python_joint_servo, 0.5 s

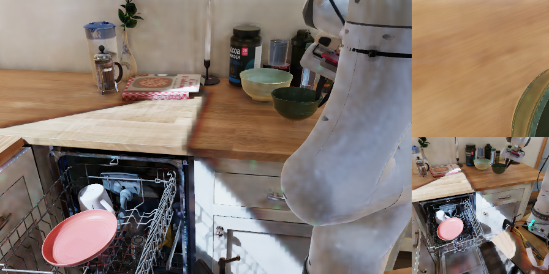R joints 15 1 -44 -127 26 133 -139, 515 -220 90, 23 19 -95, 61 74 30, 8. Camera -340 290 459, 87 -17 -46, -19 -98 0
arm.servo_j([0.269, 0.025, -0.765, -2.217, 0.454, 2.322, -2.424])
arm.gripper.move(0.008)

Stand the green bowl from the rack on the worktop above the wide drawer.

arm.servo_j([0.259, 0.107, -0.755, -2.204, 0.555, 2.274, -2.539])
arm.gripper.move(0.000)
